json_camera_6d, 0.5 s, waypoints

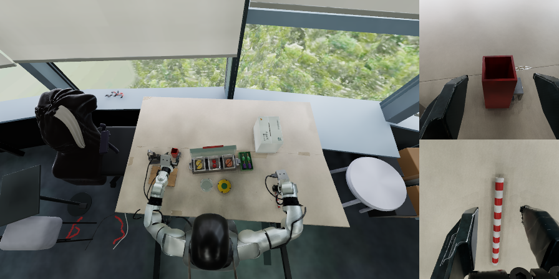R 361 262 982, -2 25 97, 99 -9 4, 39. L -206 85 1030, 18 -69 71, 98 16 -10, 59. Camera 1050, -1 -43 -90
{"right": {"position": [0.361, 0.262, 0.982], "rotation": [-0.100, -0.965, 0.244, 0.995, -0.092, 0.041], "gripper": 0.039}, "left": {"position": [-0.206, 0.085, 1.030], "rotation": [0.044, -0.710, -0.702, 0.983, 0.156, -0.096], "gripper": 0.059}}

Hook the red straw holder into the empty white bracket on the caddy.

{"right": {"position": [0.361, 0.261, 0.982], "rotation": [-0.100, -0.965, 0.244, 0.995, -0.092, 0.041], "gripper": 0.040}, "left": {"position": [-0.201, 0.071, 1.065], "rotation": [0.042, -0.719, -0.694, 0.985, 0.147, -0.093], "gripper": 0.060}}
